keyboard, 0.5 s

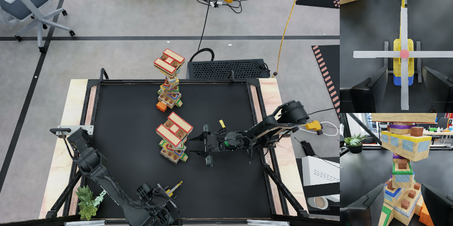R 98 905 244, -98 18 0, 0 0 100, 45. L -37 955 16, 38 87 32, 65 -1 -76, 45. Camera 1010, 0 91 41, 100 0 0

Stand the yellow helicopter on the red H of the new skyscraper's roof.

L> d3 f16 w3
